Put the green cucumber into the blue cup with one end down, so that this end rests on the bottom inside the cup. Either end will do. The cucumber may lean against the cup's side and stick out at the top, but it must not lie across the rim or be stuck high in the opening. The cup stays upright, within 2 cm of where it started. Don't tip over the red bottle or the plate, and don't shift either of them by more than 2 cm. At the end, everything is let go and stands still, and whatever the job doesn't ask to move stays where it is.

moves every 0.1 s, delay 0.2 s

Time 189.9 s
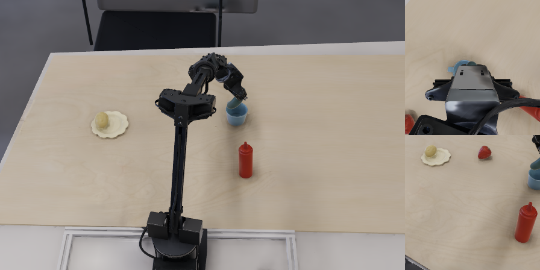C549 R525763510547585525446505584018

R506498508505505496490
R506499508505505496490
R505498506504503497490
R504495504503502499490
R504493503502502499490
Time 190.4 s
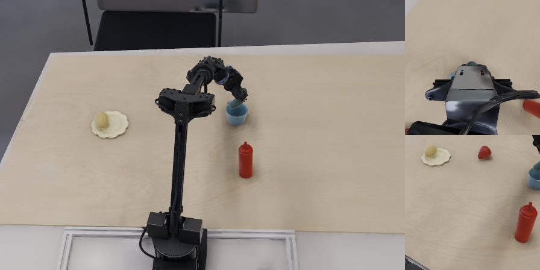C549 R526765512553580528450503587018

R504492502
R505493502502502499490
R505493502502502499490
R504494501
R503496501
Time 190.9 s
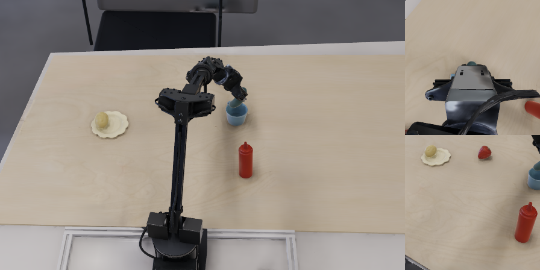C549 R526765513553580529450502587018

R503497500
R502499500
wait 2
R501502500
R501505500
R501508499
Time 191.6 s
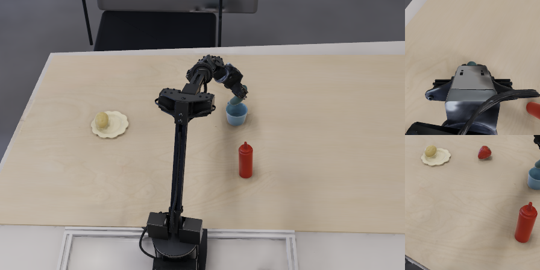C549 R526764514553579529450501587018

R501510498
R500511499
R500510498
R500511497
R500512498
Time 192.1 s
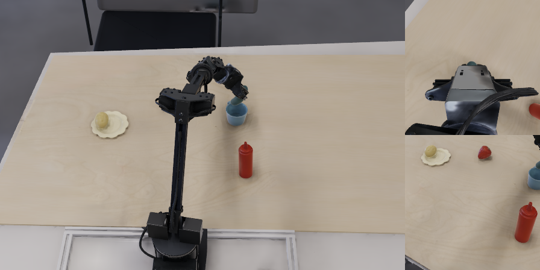C549 R526765514554578530451500587018

R500513497
R500513497
R500513497
R500511497
R500511497
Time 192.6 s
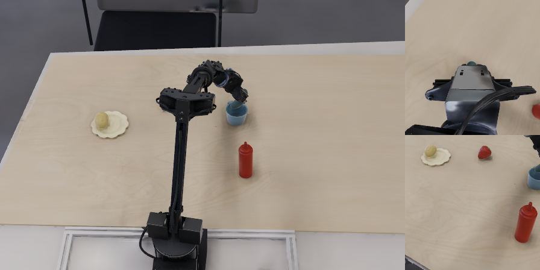C549 R527769515554578530451500587018

R500511498
R500513497
R500514497
R500514497
R500511497
